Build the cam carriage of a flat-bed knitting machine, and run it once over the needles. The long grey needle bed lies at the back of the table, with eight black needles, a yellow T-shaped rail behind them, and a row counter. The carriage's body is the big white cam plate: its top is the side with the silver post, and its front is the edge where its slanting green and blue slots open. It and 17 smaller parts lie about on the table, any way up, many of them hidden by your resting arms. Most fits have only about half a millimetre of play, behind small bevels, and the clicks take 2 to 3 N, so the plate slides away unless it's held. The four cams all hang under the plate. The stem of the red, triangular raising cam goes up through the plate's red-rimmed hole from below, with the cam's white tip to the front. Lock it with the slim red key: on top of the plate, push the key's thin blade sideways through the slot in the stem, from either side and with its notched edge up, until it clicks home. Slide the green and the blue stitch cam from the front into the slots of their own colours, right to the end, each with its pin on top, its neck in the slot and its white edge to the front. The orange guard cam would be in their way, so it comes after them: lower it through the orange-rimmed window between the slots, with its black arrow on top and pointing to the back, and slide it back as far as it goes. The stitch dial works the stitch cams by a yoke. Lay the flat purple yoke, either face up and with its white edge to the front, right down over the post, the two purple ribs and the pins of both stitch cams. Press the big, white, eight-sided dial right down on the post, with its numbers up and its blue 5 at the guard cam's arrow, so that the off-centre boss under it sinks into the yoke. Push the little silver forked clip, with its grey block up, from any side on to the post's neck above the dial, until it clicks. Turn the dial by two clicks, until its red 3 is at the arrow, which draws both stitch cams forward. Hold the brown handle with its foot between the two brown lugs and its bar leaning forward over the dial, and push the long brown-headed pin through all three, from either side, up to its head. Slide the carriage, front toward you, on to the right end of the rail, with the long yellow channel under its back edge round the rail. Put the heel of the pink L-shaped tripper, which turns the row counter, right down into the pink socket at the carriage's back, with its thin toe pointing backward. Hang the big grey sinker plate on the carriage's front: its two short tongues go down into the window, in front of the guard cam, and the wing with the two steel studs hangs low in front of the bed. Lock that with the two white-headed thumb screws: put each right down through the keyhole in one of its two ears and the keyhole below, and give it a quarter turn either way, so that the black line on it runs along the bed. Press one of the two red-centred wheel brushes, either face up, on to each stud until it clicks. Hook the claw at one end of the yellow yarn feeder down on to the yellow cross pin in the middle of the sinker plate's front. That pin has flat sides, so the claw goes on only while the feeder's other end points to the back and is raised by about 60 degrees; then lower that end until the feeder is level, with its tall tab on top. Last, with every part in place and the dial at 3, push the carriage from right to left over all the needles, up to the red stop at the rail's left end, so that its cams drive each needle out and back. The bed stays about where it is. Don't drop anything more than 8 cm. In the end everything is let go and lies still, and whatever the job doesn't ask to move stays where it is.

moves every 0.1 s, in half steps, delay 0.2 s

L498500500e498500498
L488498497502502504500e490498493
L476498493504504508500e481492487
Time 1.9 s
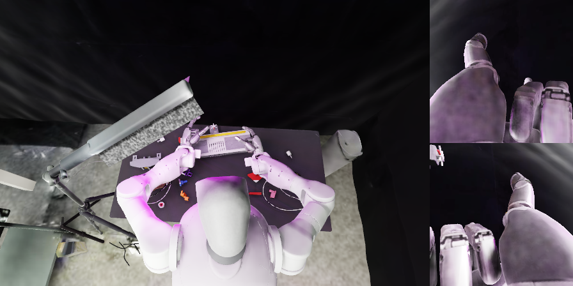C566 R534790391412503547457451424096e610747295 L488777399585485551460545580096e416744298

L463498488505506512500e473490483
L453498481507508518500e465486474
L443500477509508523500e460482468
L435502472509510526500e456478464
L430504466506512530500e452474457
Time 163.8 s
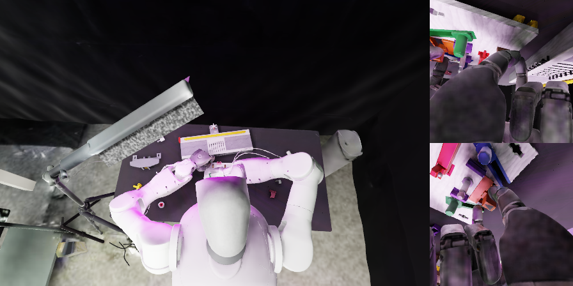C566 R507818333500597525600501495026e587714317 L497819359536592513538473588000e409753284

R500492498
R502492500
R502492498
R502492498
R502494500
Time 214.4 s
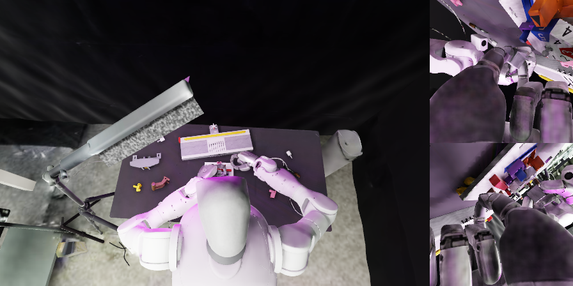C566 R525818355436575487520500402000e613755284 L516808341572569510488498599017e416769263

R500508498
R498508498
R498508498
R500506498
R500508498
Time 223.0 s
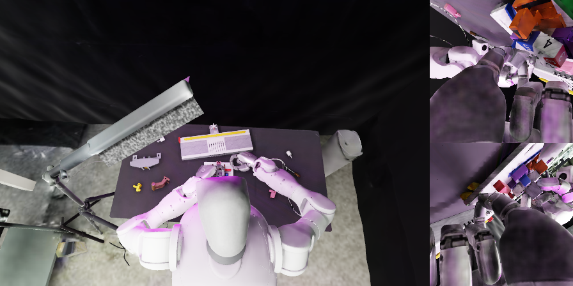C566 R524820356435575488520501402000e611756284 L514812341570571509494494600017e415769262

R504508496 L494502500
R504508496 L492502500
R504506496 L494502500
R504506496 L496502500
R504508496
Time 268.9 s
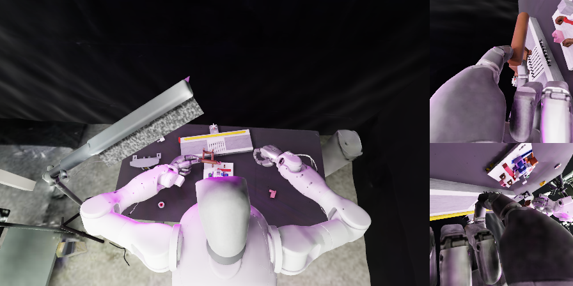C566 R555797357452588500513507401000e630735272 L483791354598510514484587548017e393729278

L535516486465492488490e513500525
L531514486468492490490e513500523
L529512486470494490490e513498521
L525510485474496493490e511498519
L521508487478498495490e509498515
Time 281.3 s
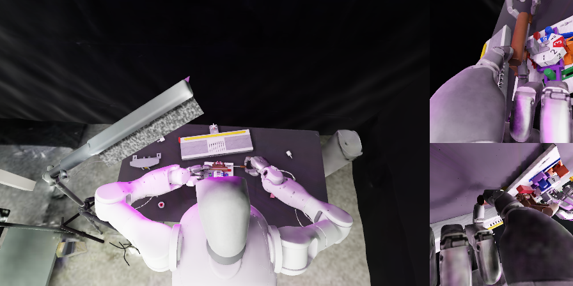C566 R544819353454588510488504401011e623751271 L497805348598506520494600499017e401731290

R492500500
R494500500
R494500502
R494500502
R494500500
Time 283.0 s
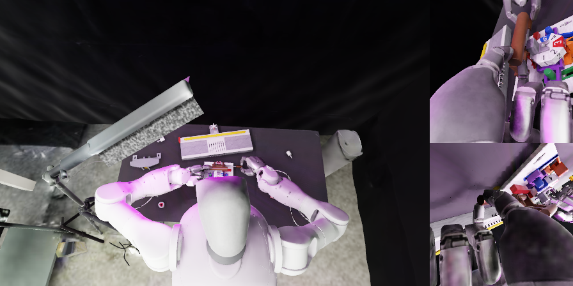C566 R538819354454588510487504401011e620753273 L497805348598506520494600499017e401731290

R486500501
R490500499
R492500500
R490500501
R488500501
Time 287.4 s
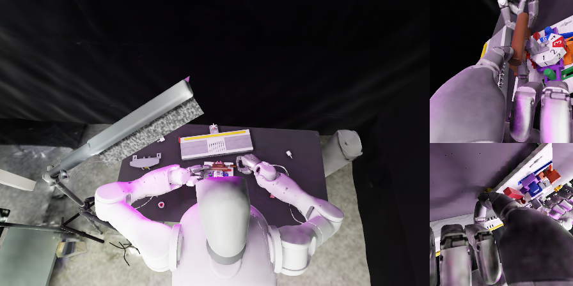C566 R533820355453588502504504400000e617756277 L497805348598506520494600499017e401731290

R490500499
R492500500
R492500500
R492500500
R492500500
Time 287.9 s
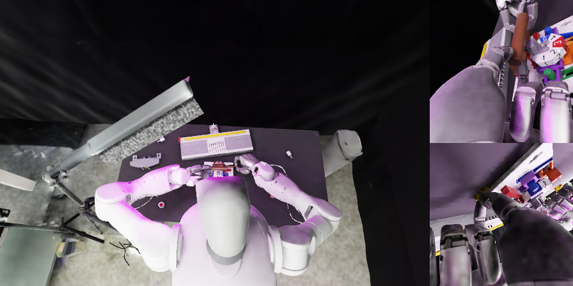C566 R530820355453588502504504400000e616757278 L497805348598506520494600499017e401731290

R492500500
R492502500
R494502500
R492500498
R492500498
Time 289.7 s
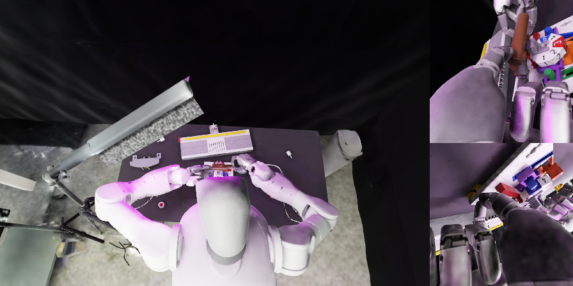C566 R526820355453588502504505400000e614758279 L497805348598506520494600499018e401731290

hold
hold
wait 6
L490500497e494496494
L470498494e485490483
L464498494e483490481
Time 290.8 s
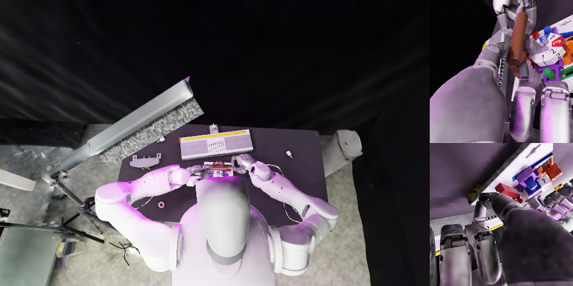C566 R526820355453588502504504400000e614758279 L496805348598506520494600499035e401731289

L482500497e491494489
L496500498
hold
hold
hold
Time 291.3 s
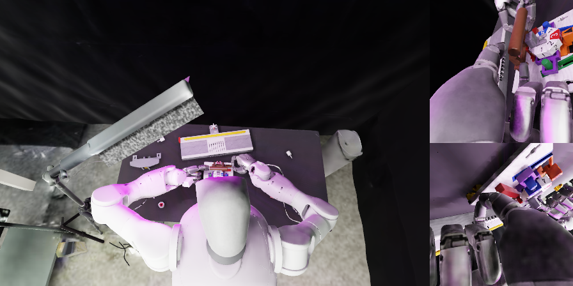C566 R526820355453588502504504400000e613758279 L492805347598506520494600499035e399730287

R496500500
R494500500
R496500500
R496500500500498498500
R494502500
R494502500
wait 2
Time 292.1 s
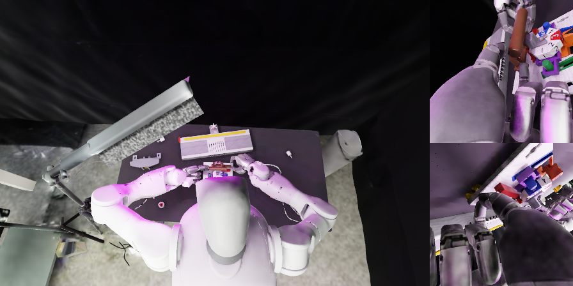C566 R525820355453588502505504400000e613758279 L492805347598506520494600499035e399730287

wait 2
R516494501e510492495
R546482498e529478484
R552478501e533474482
R528490500e517486491
R506498500
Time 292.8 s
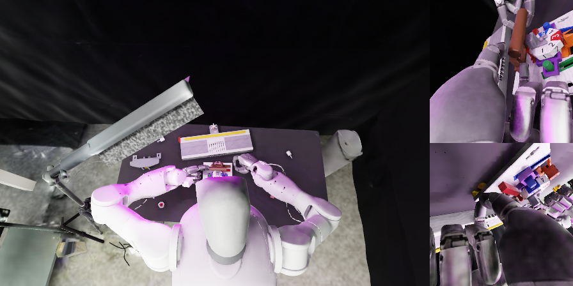C566 R530818354454589502505504400000e616756278 L492805347598506520494600499035e399730287

hold
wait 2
R500496500502498500500e502496502
R506492498508488496500e510484505
R516488495517476489500e518468509
R527486489523466483500e526452509
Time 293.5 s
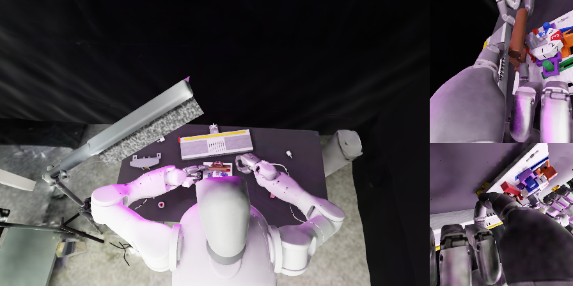C566 R532817354454589502507506400000e618753277 L492805347598506520494600499035e399730287

R541486480527458479500e532440508
R558488471527452475500e534432500
R572494458523448473500e536428492
R587500445518448471500e535428482
R600504433512448471500e534430472
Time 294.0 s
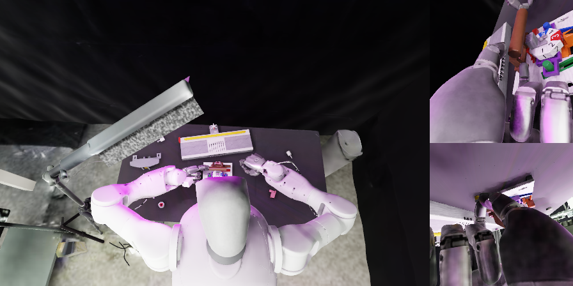C566 R543814348469595507546522414000e625740278 L492805347598506520494600499035e399730287

R606506426507450472500e530438462
R604508421503456474500e526448455
R596510419499460478500e521458453
R582508422497466484500e516470455
R566506431495474488500e512480461
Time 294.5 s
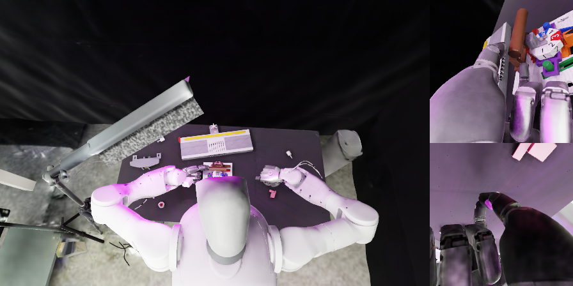C566 R569816328491599505584510446000e633724270 L492805347598506520494600499035e399730287

R547504448495480490500e508488470
R526502469498488494500e505494482
R509502488e502498492
hold
hold
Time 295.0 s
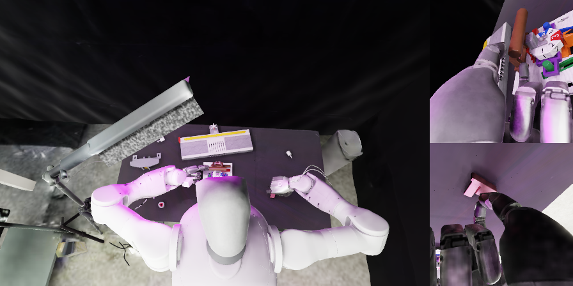C566 R582818315500600501593501463000e636719262 L492805347598506520494600499035e399730287

hold
hold
R502502500500500500514
R502506500500500500514
R500508500500498500526
R500508502500498500517
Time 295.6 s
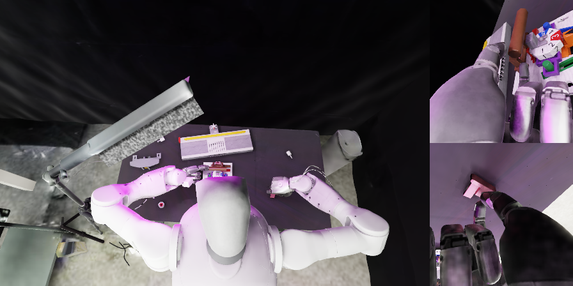C566 R582818315500600501593501463006e636719262 L492805347598506520494600499035e399730287

R500508502500500500518
R500508500500500500511
R500508500500500500506e497490518
R500508500e497488520
R500506506
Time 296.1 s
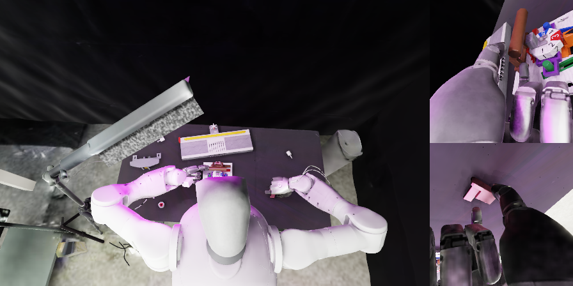C566 R582820315500600501593500464036e635720264 L492805347598506520494600499035e399730287

R500504502
R500504500
R500506500
R500508500e495488520
R500508500e495486524
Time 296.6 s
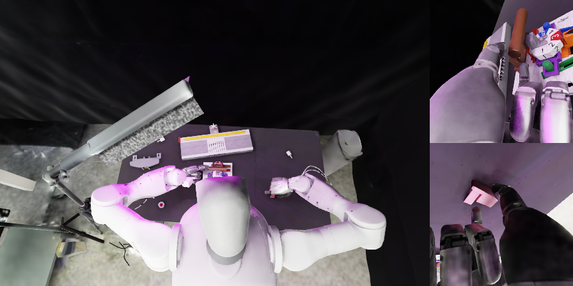C566 R582822315500600501593500464036e634718267 L492805347598506520494600499035e399730287

R500506502
R500506502
R500506502
R500506500e493486522
R498504500500500500462e493486520
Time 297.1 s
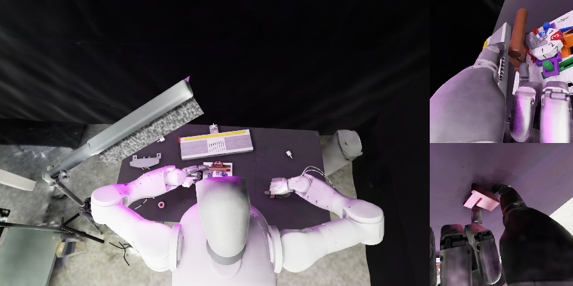C566 R582824315500600501593500464036e633716271 L492805347598506520494600499035e399730287

R500500502500500500462
R500500500500502500484
R500500500500500500484
R500500502500500500484
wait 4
R494496506500504502490e500502500
R473488521500510506490e498504506
R446476539499520512490e495508512
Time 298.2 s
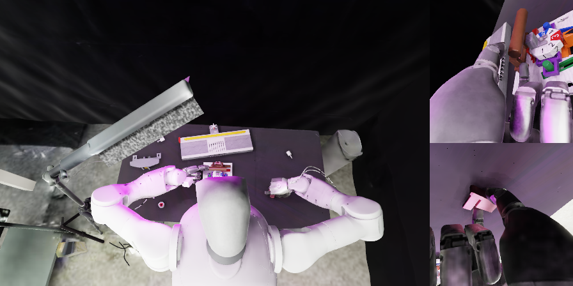C566 R582824315500600501593501464019e632715273 L492805347598506520494600499035e399730287

R423464552497526516490e493512516
R409454555495530520490e493516518
R399444555491532524490e491520518
R399440549487532525490e491522518
R404438537483530525490e491522518
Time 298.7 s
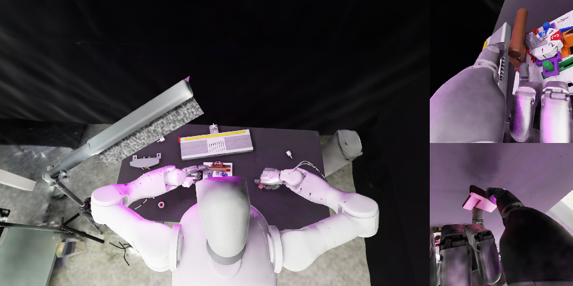C566 R563815328485599500582512443019e631718277 L492805347598506520494600499035e399730287

R414440527481524523490e491522514
R429448518483518519490e491522512
R447460511487514515490e494516508
R470476504491508510490e496510504
R488490501e498504502
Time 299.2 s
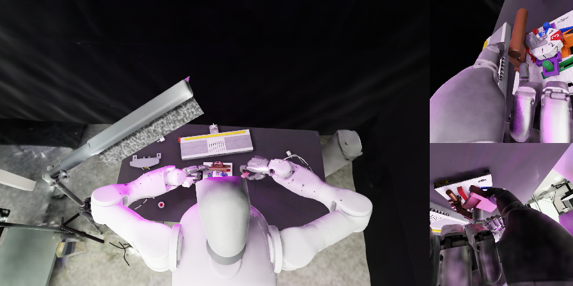C566 R540799336464593491563517424019e629724280 L492805347598506520494600499035e399730287

hold
hold
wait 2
R492498502498502502490e498504502
R470494506489508509490e491518510
R443486509479516519490e483536517
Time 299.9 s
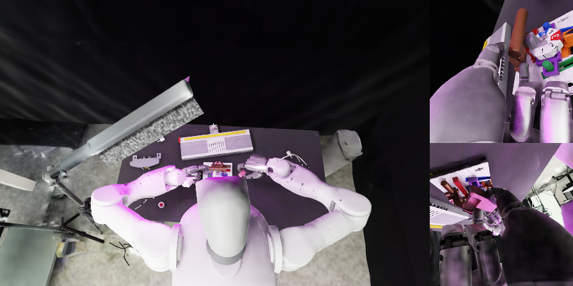C566 R537797336461591489560517422019e628726281 L492805347598506520494600499035e399730287

R421480512470522528490e477552519
R411476511462524534490e471564516
R413472511456526536490e467572510
R425470512454526538490e468574498
R443472511458522536490e470568490
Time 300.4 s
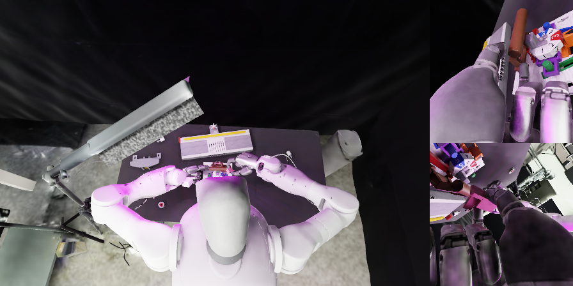C566 R519791340437574477541506409019e623737284 L492805347598506520494600499035e399730287

R462478508464516528490e477554489
R478488505479510517490e484532491
R492496502492504506490e494512496
hold
hold
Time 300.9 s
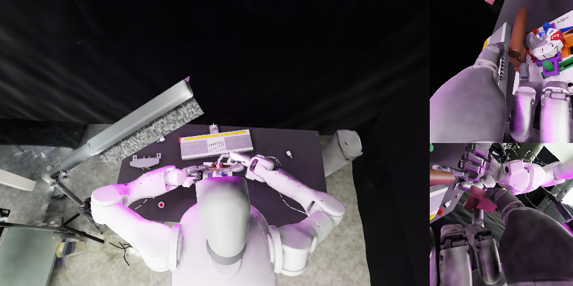C566 R508785342418549469528486405019e617751283 L492805347598506520494600499035e398730286

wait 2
L474500497e489492485
L427498488e470478458
L419496484e469476452
L458498492e483488475
L490498497
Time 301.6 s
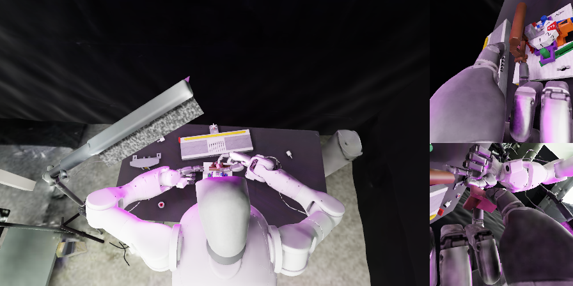C566 R508785342418548469527486405019e617751283 L483804345598506520494600499035e396728283

L500500500
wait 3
L502498500e500500500
L504494502506502502500e500498500
L506490504512506505500e500498500
L508486506516510505500e500498500
L512480507522514505500e500498500
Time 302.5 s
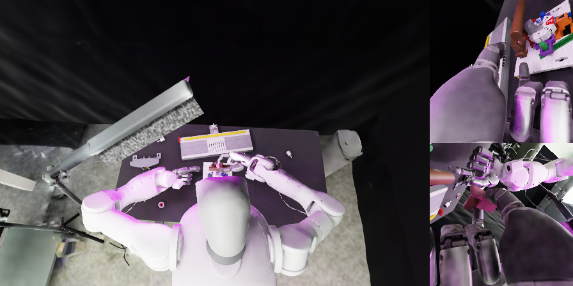C566 R508785342418548469527486405019e617751283 L480803344598507519493600502035e394726280

L516474509526516507500e500498502
L517470511530518508500e500496502
L519466511536520510500e500496502
L522462509538522510500e500496502
L524458509542524510500e500496502
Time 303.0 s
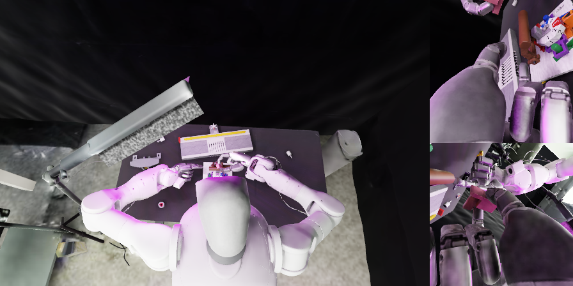C566 R508785342418548469527486405019e617751283 L484797346599510506488596527035e394725280

L526456505546526510500e500496502
L528454504546528510500e500496502
L528452504547528513500e500496502
L528450502551530513500e500494502
L528450498553530513500e500494504
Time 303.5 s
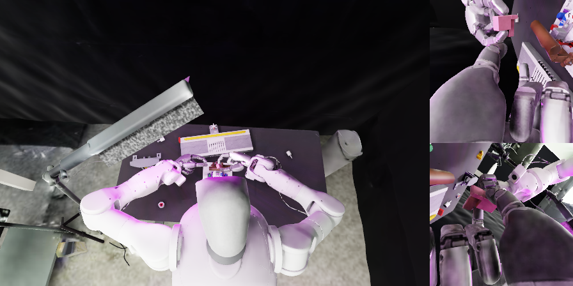C566 R508785342418548469527486405019e617751283 L491786348597523488491575565035e394724281

L528450494553530513500e500494502
L526452493553530513500e500494502
L525454491553532515500e502494504
L525456489551532515500e502496504
L523460487551530515500e500496502
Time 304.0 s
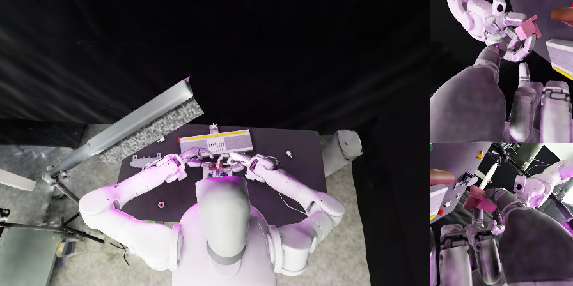C566 R508785342418548469527486405019e617751283 L498773346587544478507533594035e394723281

L521466485551528515500e500494502
L517468487549528515500e500494502
L515470489547526517500e500496502
L513474489545524516500e500496502
L511478489541524514500e500496502
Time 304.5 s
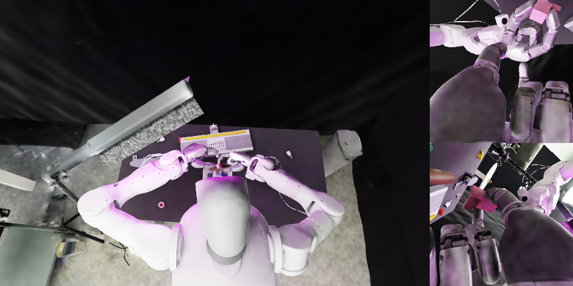C566 R508785342418548469527486405019e617751283 L503764343573566482533490594035e394722282

L509480490539522514500e500496502
L506482492535518514500e500496502
L504486496531516514500e500496502
L504488498527514511500e500496502
L504490496524512509500e500498502
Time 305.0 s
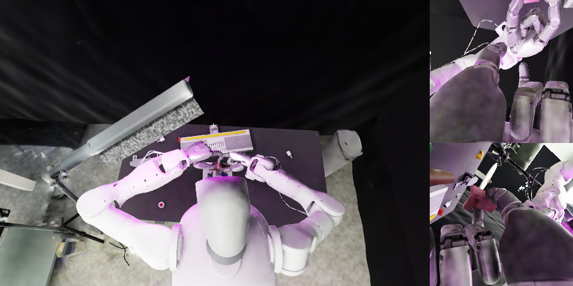C566 R508785342418548469527486405019e617751283 L505759340560580496553464576035e394721283

L502492498520508507500e500498500
L500494498514506505500e500498500
L500496500508504502500e500498500
Le500500500
hold
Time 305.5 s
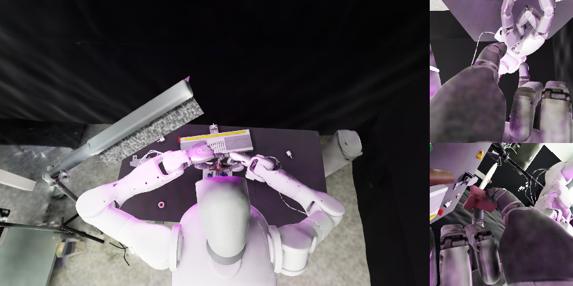C566 R508785342418548469527486405019e617751283 L506757340554584506562456564035e394720283

hold
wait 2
L500504500502500502500e500500502
L498520504510504507500e502504502
L496538506521508511500e504512504
L496552506527512513500e506516504
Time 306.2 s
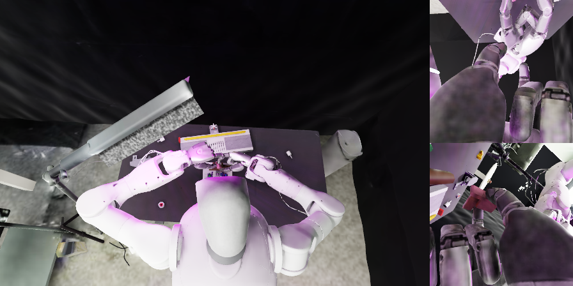C566 R508785342418548469527486405019e617751283 L506758340552585508564455562035e395720283

L496558504529516516500e506516506
L496560498529518518500e506516506
L496556496527518515500e506516504
L498544494521514511500e504514502
L498528494512508507500e502508502
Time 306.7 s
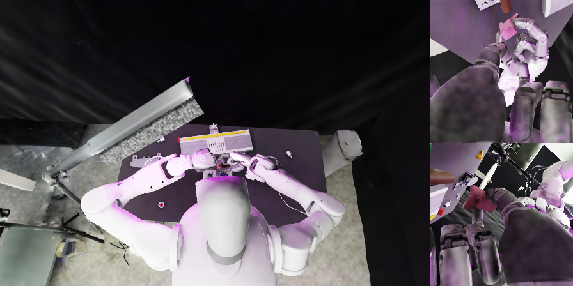C566 R508785342418548469527486405019e617751283 L504772341542587525578451540035e396724284

L500510498504504502500e502504500
hold
hold
hold
hold
